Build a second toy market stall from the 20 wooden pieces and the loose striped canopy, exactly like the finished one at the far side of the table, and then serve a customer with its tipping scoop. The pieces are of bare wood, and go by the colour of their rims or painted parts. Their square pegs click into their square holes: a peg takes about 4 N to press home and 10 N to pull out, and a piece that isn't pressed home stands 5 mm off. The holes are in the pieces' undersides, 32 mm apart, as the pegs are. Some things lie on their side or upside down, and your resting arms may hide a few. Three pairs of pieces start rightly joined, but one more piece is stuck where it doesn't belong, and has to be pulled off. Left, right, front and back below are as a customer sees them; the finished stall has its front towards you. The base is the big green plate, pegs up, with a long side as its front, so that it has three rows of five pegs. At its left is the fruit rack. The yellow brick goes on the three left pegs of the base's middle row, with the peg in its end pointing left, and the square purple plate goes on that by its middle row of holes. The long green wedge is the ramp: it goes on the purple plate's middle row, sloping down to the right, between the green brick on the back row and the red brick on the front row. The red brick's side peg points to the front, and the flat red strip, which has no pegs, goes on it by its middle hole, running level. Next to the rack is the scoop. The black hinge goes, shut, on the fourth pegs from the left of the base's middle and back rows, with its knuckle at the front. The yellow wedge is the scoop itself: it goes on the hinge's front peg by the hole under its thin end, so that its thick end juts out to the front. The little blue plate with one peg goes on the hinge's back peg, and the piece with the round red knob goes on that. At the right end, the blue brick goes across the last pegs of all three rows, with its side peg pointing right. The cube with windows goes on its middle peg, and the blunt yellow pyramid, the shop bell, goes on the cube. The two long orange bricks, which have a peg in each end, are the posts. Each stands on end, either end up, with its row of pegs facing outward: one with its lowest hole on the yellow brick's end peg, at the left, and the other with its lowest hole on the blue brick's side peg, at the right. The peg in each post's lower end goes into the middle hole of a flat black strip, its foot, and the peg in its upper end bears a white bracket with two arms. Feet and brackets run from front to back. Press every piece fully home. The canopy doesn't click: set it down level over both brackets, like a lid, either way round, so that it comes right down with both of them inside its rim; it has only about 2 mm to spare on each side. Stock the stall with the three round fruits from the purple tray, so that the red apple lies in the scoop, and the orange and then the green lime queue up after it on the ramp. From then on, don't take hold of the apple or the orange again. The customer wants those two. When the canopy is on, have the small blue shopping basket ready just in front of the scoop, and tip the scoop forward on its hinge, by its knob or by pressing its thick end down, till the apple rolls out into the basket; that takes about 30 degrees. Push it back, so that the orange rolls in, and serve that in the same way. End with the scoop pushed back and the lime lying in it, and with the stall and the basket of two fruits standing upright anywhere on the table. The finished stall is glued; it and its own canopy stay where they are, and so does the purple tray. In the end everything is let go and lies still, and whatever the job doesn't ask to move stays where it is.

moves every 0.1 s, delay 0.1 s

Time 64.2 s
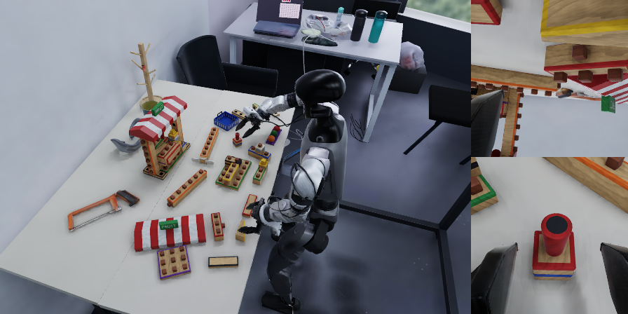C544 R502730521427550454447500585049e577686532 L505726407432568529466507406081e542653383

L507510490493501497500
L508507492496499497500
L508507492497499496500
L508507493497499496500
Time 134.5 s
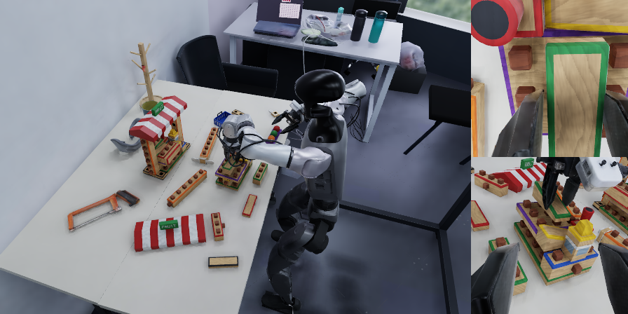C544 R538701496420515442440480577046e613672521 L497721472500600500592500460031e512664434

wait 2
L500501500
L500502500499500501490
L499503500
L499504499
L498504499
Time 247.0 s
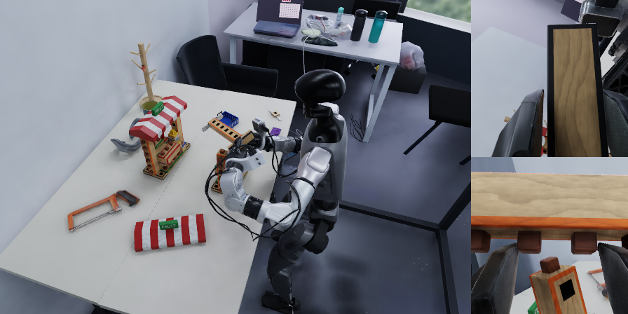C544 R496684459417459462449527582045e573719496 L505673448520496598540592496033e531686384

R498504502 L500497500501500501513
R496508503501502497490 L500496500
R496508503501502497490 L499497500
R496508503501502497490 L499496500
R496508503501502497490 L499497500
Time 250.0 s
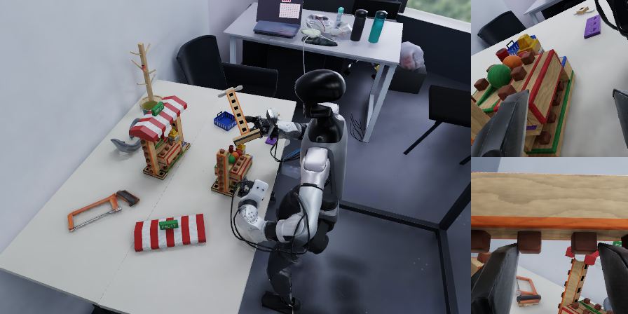C544 R504678477417458463475470592045e583713511 L515714443513507599590541485049e544695381

R523504561539521512490 L504507501498501497500
R521512562540520510490 L504505501
R515529560542518506490 L504504501
R512539556543517503490 L504503501
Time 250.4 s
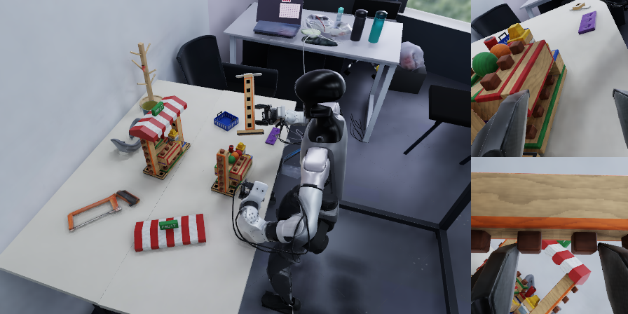C544 R512683497413466464499429570045e597704518 L516717444513508599592537485049e544696381

R504555545543514499490e504501497 L504502500
R499565537541512497490 L503501500
R493572522537507494490
R490573512533505493490
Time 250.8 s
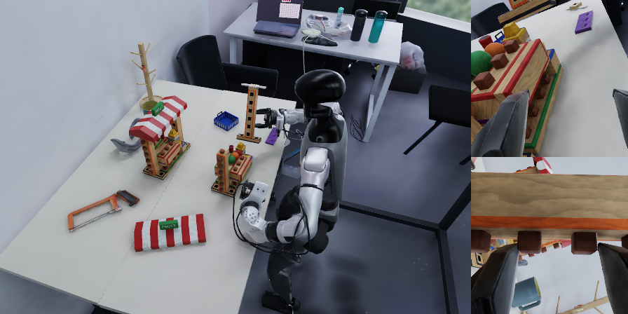C544 R513702510408485464505404527045e599704517 L517717444514508599592536484049e545696381

R489557499522503494490
R490542492513502496490
R494520496505502499490
R497508502502502500490
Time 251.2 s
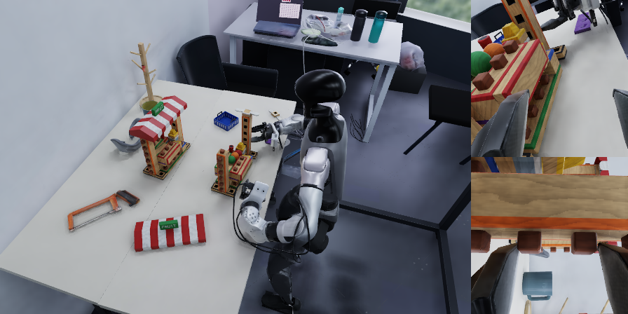C544 R510721507408501462499400501045e595708515 L517717444514508599592536484049e545696381

R499500507
R498498507499503501490
R499498507499503501490
R499498507499503501490
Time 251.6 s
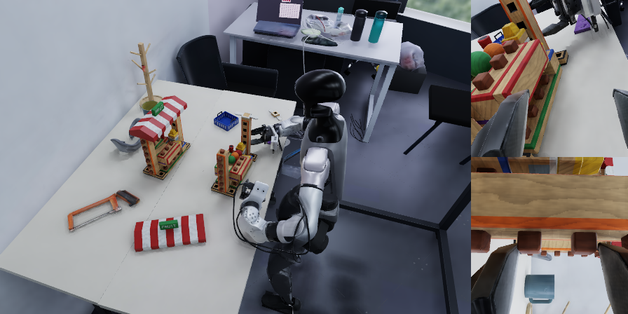C544 R510722506408501462499400500045e594709514 L517717444514508599592536484049e545696381

R499498507
R499498505
R500498504
R500498502
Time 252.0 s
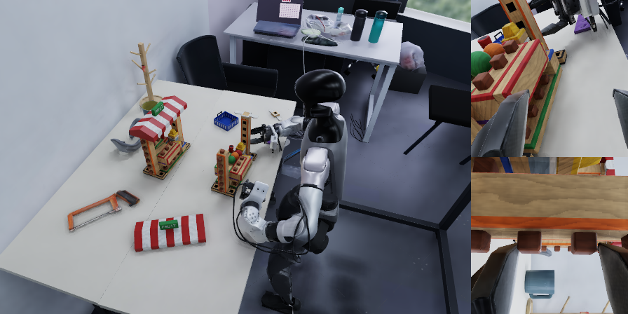C544 R510722508407501464499400501045e594709514 L517717444514508599592536484049e545696381

hold
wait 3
R499501497
R499503496
R499503495
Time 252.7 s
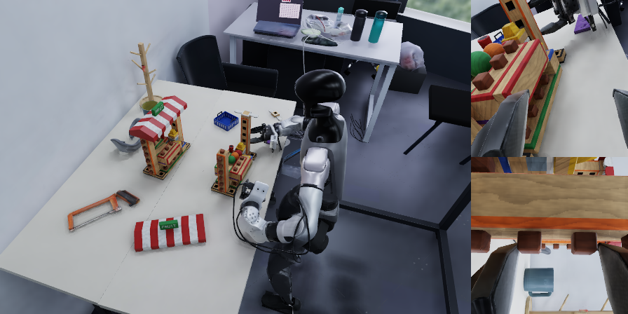C544 R509722508406500465499400501045e594709514 L517717444514508599592536484049e545696381

R499503494501500499490
R499502495
R500502495
R500502496
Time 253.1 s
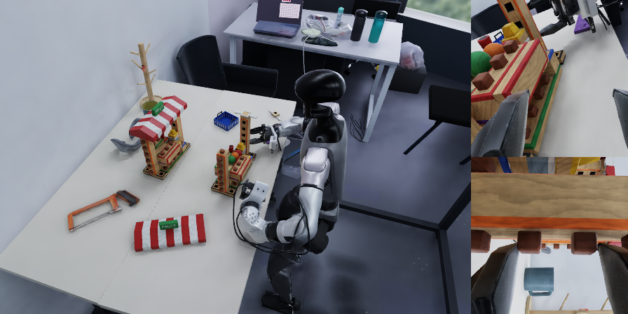C544 R509722508406500465499400501045e594709514 L517717444514508599592536484049e545696381

R501502496
R500502497
R500501498
hold
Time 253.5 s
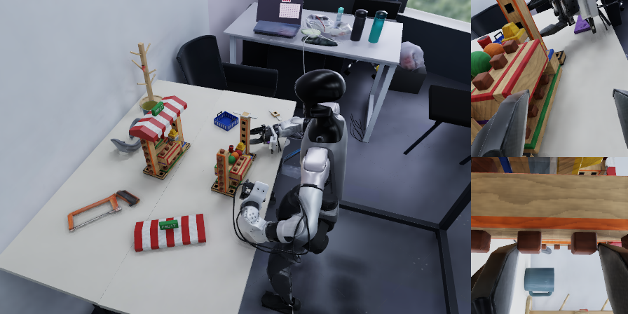C544 R509722507406501465499400500045e594709514 L517717444514508599592536484049e545696381

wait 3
R501501499
R501501499500499500490
R500501498
R500501497
R499501497
R498501497
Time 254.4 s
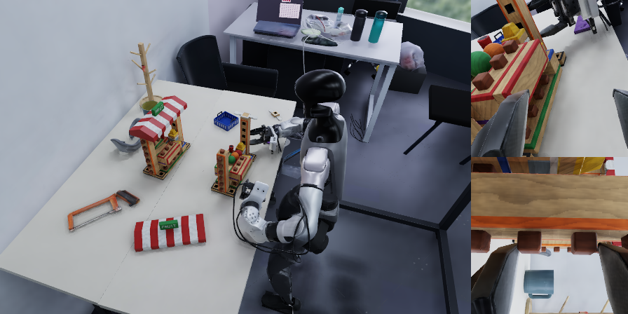C544 R509722506406500465499400500045e594710513 L517717444514508599592536484049e545696381

R498501496
R498501496
R499501497
R499501498
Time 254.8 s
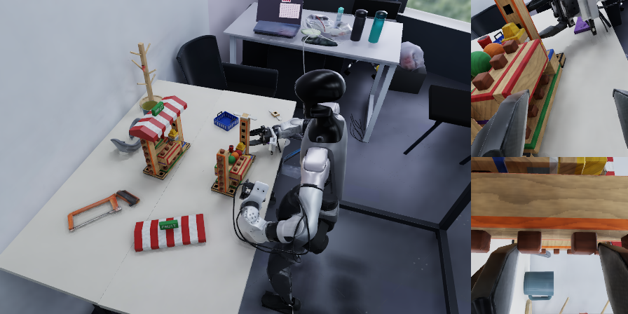C544 R508722505406500465500400501045e594710513 L517717444514508599592536484049e545696381

hold
hold
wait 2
L494503500495495503508
L488506499490490506508
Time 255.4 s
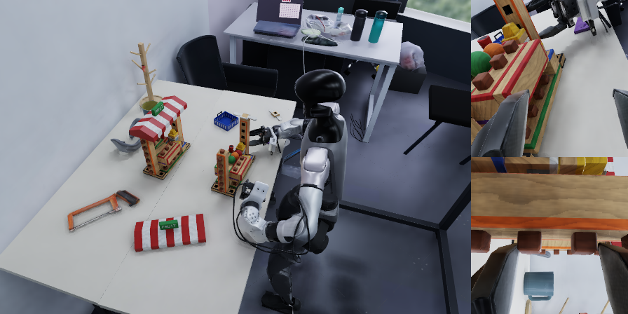C544 R508722505406500465500400500045e594710513 L517717444514509599592536484051e545696381

L481509496485484515505
L476509494483480522500
L474508492483478530500
L473505491484479535500
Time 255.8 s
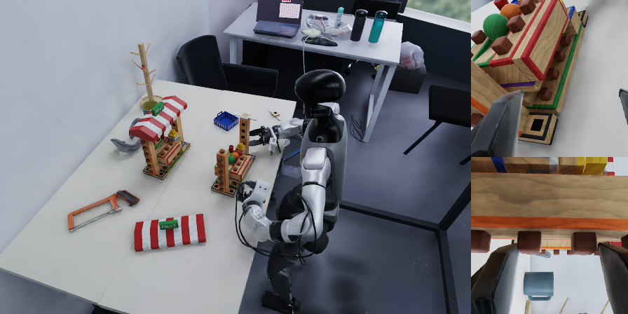C544 R508722505406500465500400500045e594710513 L511721441491527596587548495057e548690377

L471502492487481539500
L470499493489483542500
L470497496492486544500
L471497497493489545500
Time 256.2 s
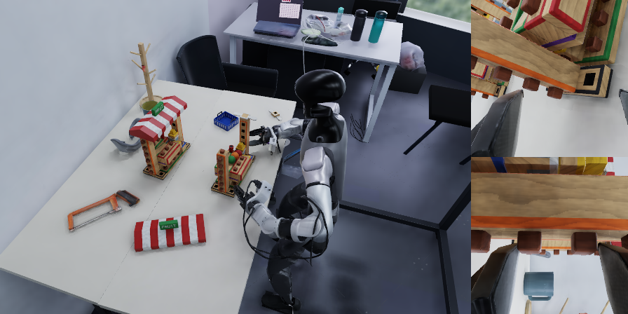C544 R508722505406500465500400500045e594710513 L502723439457529586559581502057e554691376

L474497500495493542500
L476499501495495539500
L481502506496498528500
L485503509497499520500
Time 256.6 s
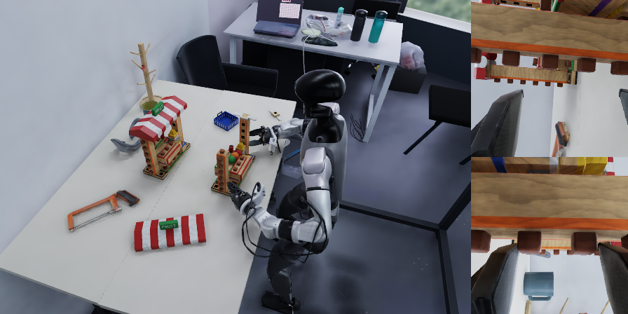C544 R508722505406500465500400500045e594710513 L492721440441506580513599502057e555700380

L492503506498500510500
L497503502499499504500
L500502500
hold
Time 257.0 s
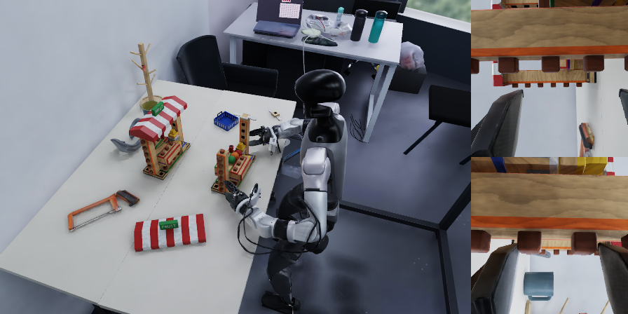C544 R508722505406500465500400500045e594710513 L489722442440500580500600500057e553703383

hold
hold
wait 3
L495500508
L489500514500499500500
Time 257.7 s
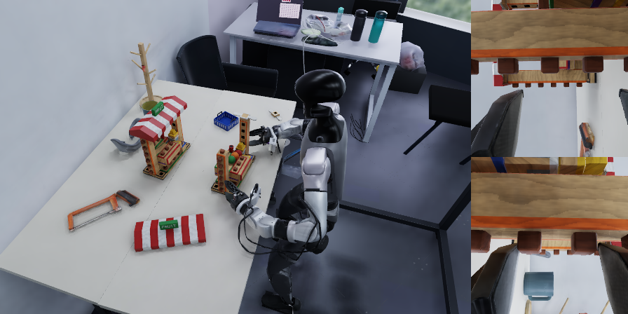C544 R508722505406500465500400500045e594710513 L489722442440500580500600500057e553704384

L487502516
L489504513
L492504509
L494503506
